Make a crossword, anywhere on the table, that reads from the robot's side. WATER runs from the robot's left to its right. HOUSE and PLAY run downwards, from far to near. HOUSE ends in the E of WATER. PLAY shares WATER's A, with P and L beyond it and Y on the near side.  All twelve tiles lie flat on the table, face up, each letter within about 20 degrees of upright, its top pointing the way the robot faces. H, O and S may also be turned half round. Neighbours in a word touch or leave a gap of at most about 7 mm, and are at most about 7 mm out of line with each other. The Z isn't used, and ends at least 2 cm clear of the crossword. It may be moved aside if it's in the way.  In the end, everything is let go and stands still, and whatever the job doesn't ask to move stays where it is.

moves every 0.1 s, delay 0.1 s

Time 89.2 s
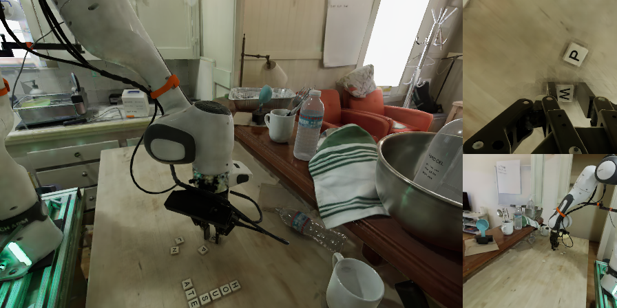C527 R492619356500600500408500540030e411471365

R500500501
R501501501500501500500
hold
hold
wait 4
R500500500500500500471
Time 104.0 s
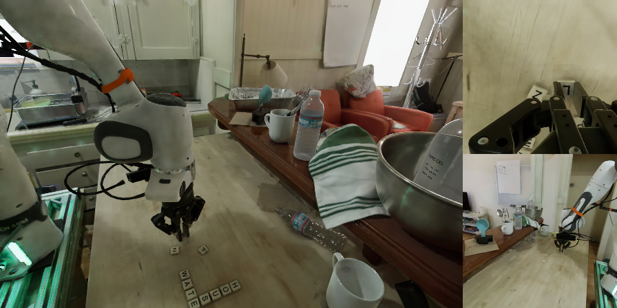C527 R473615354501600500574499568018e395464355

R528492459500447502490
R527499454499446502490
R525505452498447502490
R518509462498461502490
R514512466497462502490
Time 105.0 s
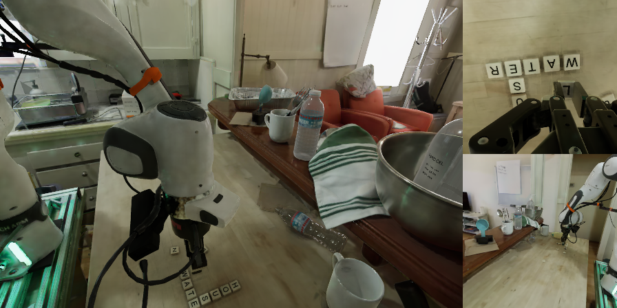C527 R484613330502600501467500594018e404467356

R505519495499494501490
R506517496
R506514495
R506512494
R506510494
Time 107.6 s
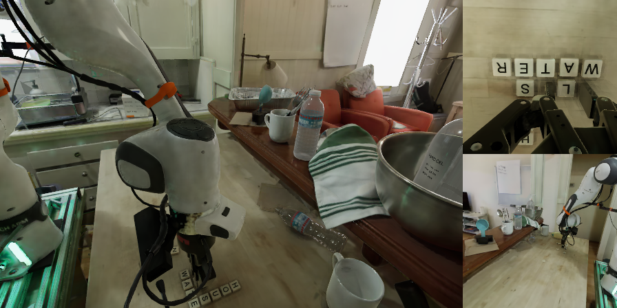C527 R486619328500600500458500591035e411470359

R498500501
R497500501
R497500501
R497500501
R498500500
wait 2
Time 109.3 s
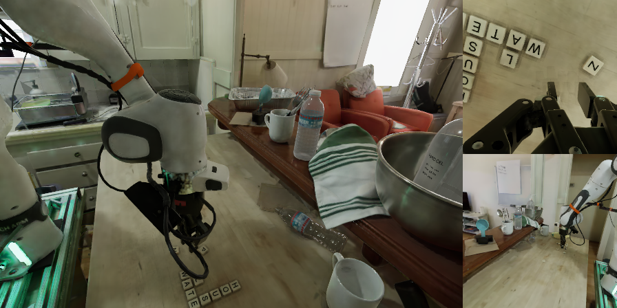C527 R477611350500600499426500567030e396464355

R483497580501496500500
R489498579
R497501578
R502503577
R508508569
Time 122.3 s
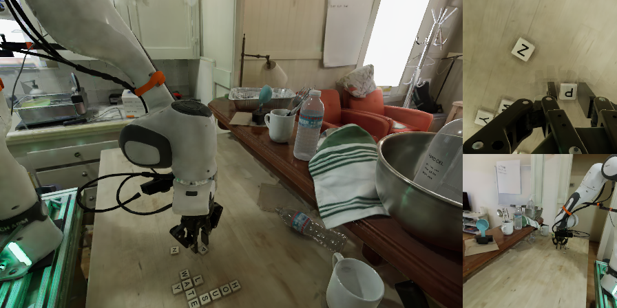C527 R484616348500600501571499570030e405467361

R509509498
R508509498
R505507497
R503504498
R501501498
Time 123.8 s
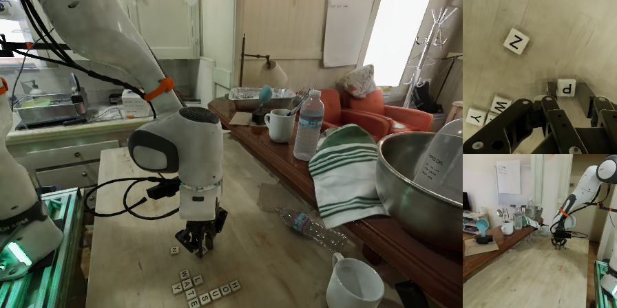C527 R487619348500600500572500570030e409469363

R498498501500500500470
R498499501500500500473
R497499501500500500482
R498500500500500500483
R498500500500500500483
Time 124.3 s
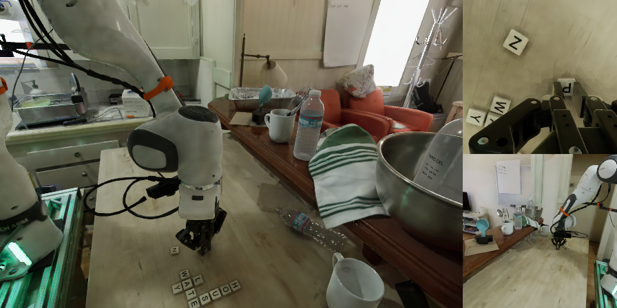C527 R486619348500600500572500570017e409469363

hold
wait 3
R501495499
R501490499
R502486496499488500490
R501484493499477500490
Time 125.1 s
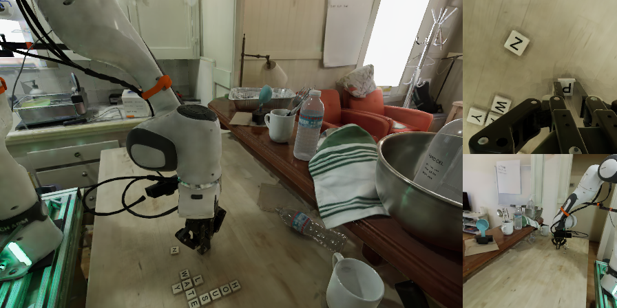C527 R487618348501600500570499571017e408468362

R502486486500463501490
R502488478500454502490
R504492469500448502490
R507495463500445502490
R510499465500445503490
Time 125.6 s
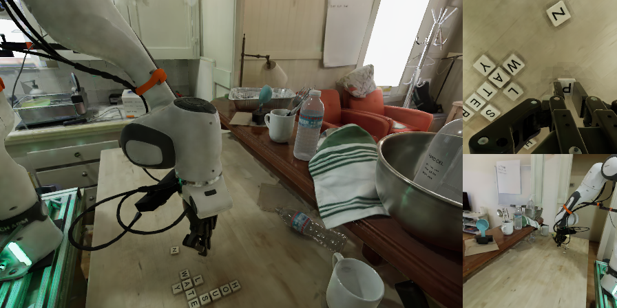C527 R488614342502600500528500596017e405467359

R511502469499447503490
R510507478499453503490
R510512483499458503490
R508517490499472503490
R507519493499484503490
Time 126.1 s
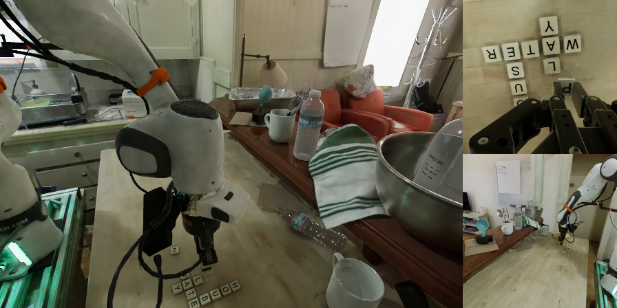C527 R489613332502600500468500595017e406468356

R507518496499493502490
R508517497500497502490
R509514496
R510512495
R510510495
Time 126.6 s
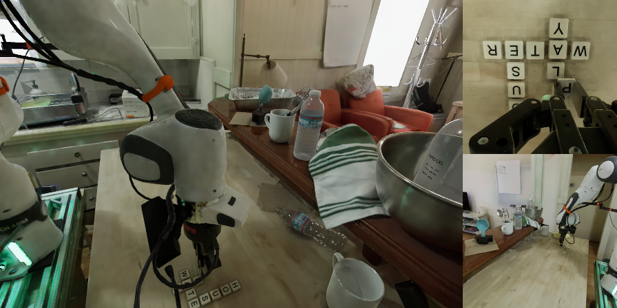C527 R488617332500600501459500591017e410469357

R509509495
R509508496
R509508496
R508507496
R505506497
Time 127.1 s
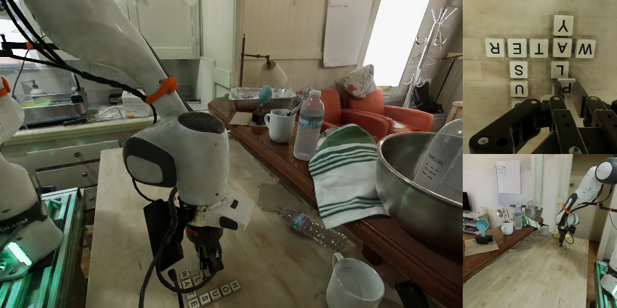C527 R490618331500600501459499591017e411470357

R503504498
hold
hold
hold
R498499501
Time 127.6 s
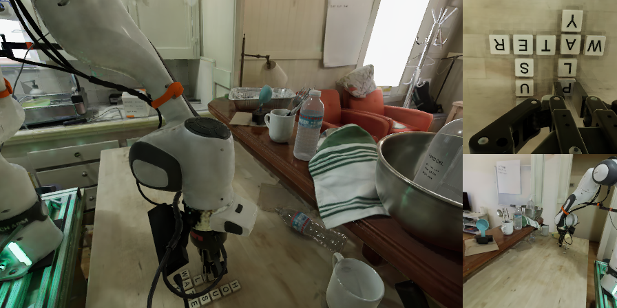C527 R491619330500600500459500591017e414471357

R498499501
R498499501
R498499501
R498499501
R498499501
R498499501
R498499501500500500518
R498499501500500500518
R498499501500500500518
R499499501500500500510
R499498501
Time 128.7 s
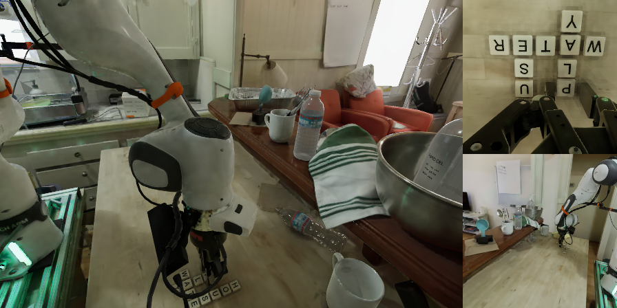C527 R491619331500600500459500591035e414471357

R499498501
R500498501
R500498501
R500498501
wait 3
R499494500
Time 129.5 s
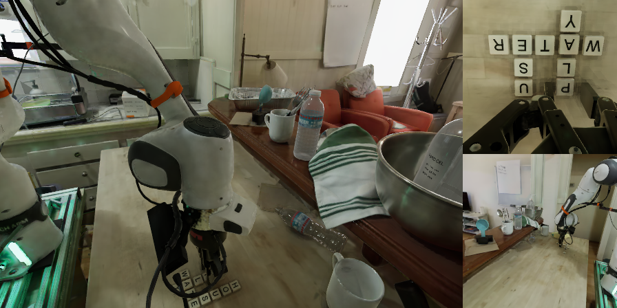C527 R491619331500600500459500591036e413471357

R499488500
R500475499
R500464499
R502452497500501501495
R505443496500502501494
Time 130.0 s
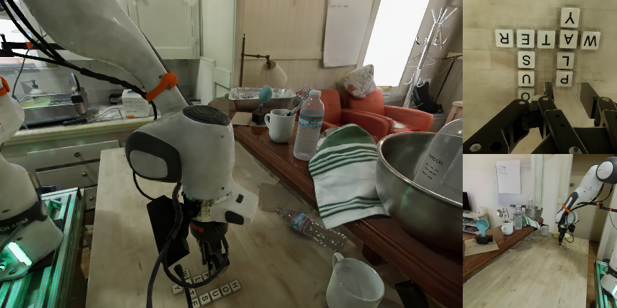C527 R492611331501600500457501590034e407468356

R508441494
R511442492
R512450492
R512459492
R510470492
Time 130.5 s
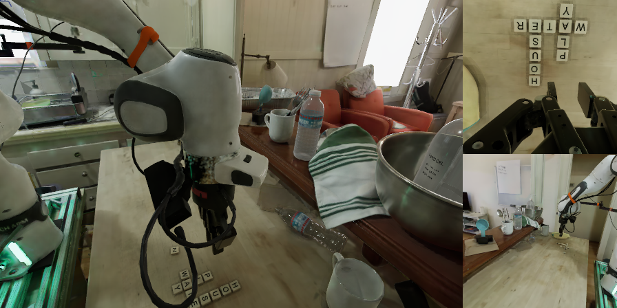C527 R495593330502600501458500591030e396464352

R509478492499501503500
R506487493498501503500
R504493493498501503500
R502497494498501503500
R502499495499502503500
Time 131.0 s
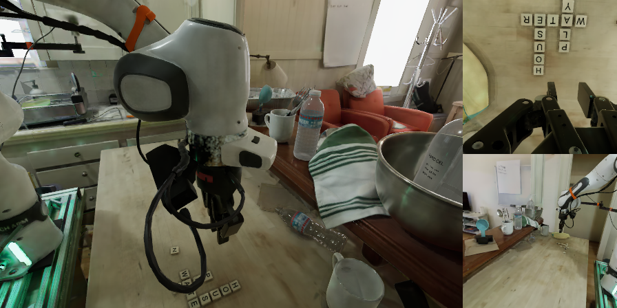C527 R497586329502600501457500590030e394463351

R502499495499502503500
R502499495499502502500
R503499495
R503500497
R503502498
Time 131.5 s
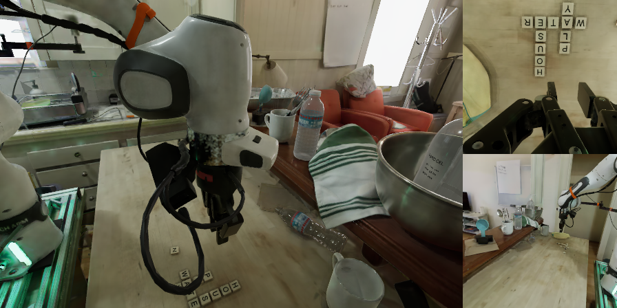C527 R497585328501600501459499591030e394464351

R503503499
R502503499
R501503499
hold
hold
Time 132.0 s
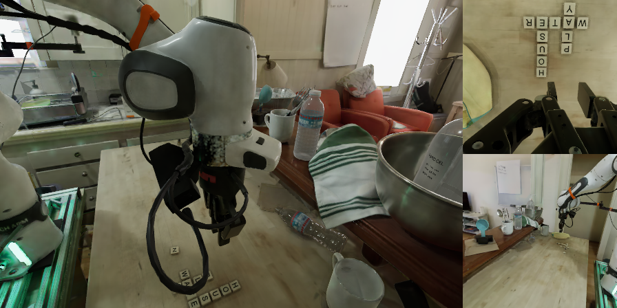C527 R497586328500600500459500591030e395464352

hold
hold
hold
hold
hold
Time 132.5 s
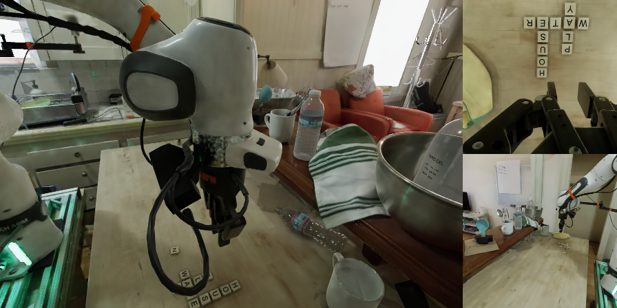C527 R497586327500600500459500591030e396464352

hold
hold
hold
hold
hold
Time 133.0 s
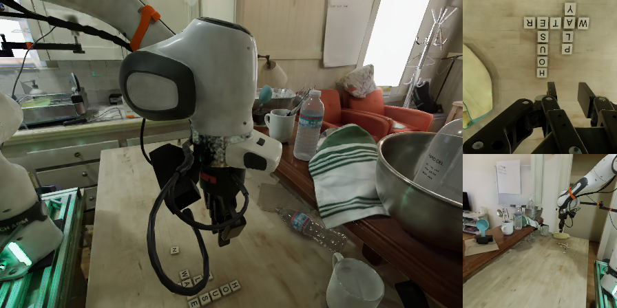C527 R497586327500600500459500591030e396464352

hold
hold
hold
hold
hold
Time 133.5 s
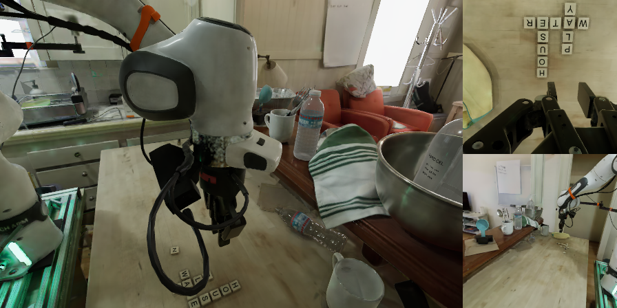C527 R497586327500600500459500591030e396464352

done
